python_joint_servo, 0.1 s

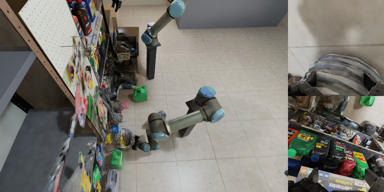R joints 45 -127 110 -95 -69 -42, 376 -530 438, 49 1 -87, -2 100 0, 88. L joints 79 22 65 -203 -123 14, 585 353 -528, 25 -59 -76, 57 73 -37, 87. Camera 688 907 1128, -22 -53 -82, -92 39 0
right.servo_j([0.782, -2.221, 1.926, -1.662, -1.212, -0.725])
right.gripper.move(0.088)
left.servo_j([1.385, 0.384, 1.135, -3.535, -2.144, 0.243])
left.gripper.move(0.087)

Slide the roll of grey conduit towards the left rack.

left.servo_j([1.341, 0.429, 1.056, -3.613, -2.109, 0.109])
